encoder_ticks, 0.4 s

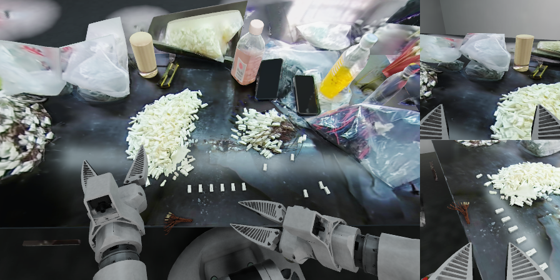R joints -68 -27 -23 -124 15 -74 27, 308 2 88, 51 55 -67, 75 -66 3, 45. L joints 68 0 -1 -103 1 53 1, 517 254 144, 91 4 -40, 4 -100 -2, 119. Base. Camera 260 127 639, 43 -19 -88, -30 -95 5
1280,1741,1785,634,2214,1205,2358,45,2819,2052,2036,874,2055,2656,2060,119,0,0,2048

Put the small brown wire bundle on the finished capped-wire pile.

1494,1737,1592,876,2258,1348,2469,46,2819,2052,2036,874,2055,2656,2060,119,0,0,2048
